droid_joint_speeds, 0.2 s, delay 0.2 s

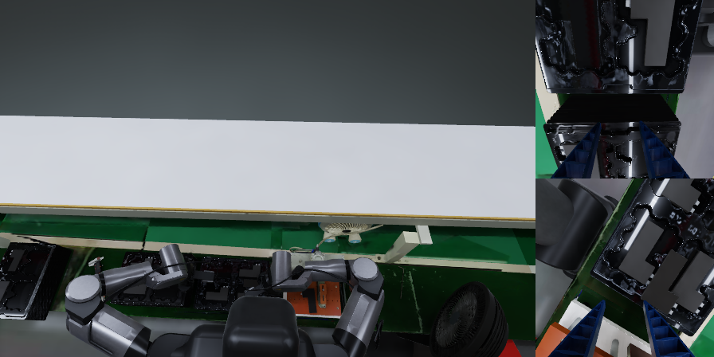R joints -75 -48 79 -122 102 -69 60, 226 -21 162, -14 22 -97, 85 52 0, 43. L joints -74 88 -92 -128 -102 -60 -62, 258 297 158, 0 1 -100, -100 -3 0, 44. Camera 80 -49 1374, 49 3 -87, 6 -100 -1

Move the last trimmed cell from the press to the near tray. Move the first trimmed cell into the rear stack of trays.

[0.01, -0.49, 0.07, -0.16, -0.33, -0.11, -1.41, 0.57, 0.07, -0.98, 0.45, 0.14, -0.11, -0.57, -0.76, 0.56]
